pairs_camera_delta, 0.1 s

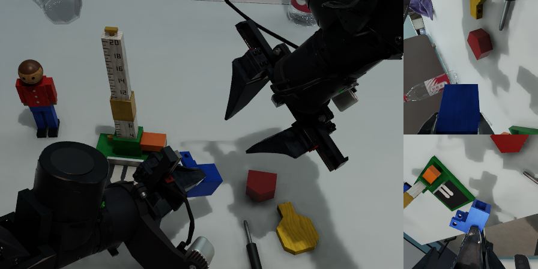R 46 -5 601, -53 46 71, 52 84 -16, 40. L -15 59 641, 68 -20 71, -46 64 62, 30. Camera 623, 0 -63 -77

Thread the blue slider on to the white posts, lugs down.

R: position x=-12 y=+19 z=+24 rotation rx=-10.1 ry=+8.5 rz=+7.4 grip=-1 | L: position x=+4 y=-15 z=+1 rotation rx=+8.0 ry=-0.6 rz=+2.0 grip=-30
